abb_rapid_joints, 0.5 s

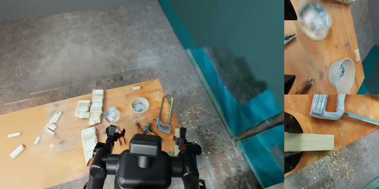R joints 24 -17 -10 -127 -35 67 -17, 323 -312 22, 50 -4 -86, -8 -100 0, 38. L joints 34 13 2 -137 9 45 -3, 364 225 115, 79 -14 -60, -18 -98 0, 105. Camera -129 28 1473, 53 0 -85, 3 -100 2
T_ROB_R: MoveAbsJ [24.0,-16.6,-10.3,-126.6,-35.0,67.4,-17.0], vmax, fine, tool0;
T_ROB_R: g_MoveTo 37.7;
T_ROB_L: MoveAbsJ [34.0,12.9,2.2,-137.3,9.0,44.6,-3.0], vmax, fine, tool0;
T_ROB_L: g_MoveTo 105.2;

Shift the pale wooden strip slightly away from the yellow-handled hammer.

T_ROB_R: MoveAbsJ [23.3,-15.6,-13.4,-132.0,-38.3,74.1,-19.2], vmax, fine, tool0;
T_ROB_R: g_MoveTo 0.0;
